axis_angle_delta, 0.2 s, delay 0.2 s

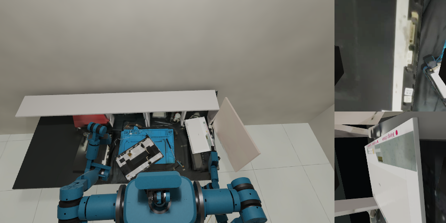R 396 -400 63, 92 -16 -36, -36 4 -93, 72. L 453 429 116, -2 2 -100, 1 -100 -2, 72. Camera -85 -18 1400, 54 -3 -84, -4 -100 1

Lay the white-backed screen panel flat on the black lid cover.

right position: 0.3 0.1 0.0; rotation: 0.01 -0.87 0.49 0.4; gripper: 7.2
left rotation: -0.13 -0.93 0.34 0.1
